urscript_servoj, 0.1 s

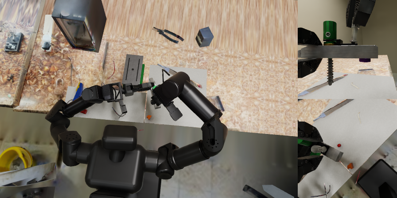R joints 23 -137 -59 -105 6 -80 46, 329 -151 257, 22 11 -97, -69 72 -7, 32. L joints -40 40 -45 -123 -33 -12 -27, 417 -111 200, 34 -94 -9, 4 11 -99, 26. Camera -20 -146 1445, 28 3 -96, 13 -99 0
servoj([0.3973, -2.3958, -1.0308, -1.8346, 0.1097, -1.3950, 0.7974]) # right
rq_move(175) # right
servoj([-0.7013, 0.7043, -0.7902, -2.1503, -0.5775, -0.2145, -0.4667]) # left
rq_move(191) # left

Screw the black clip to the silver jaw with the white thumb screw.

rq_move(184) # right
rq_move(255) # left
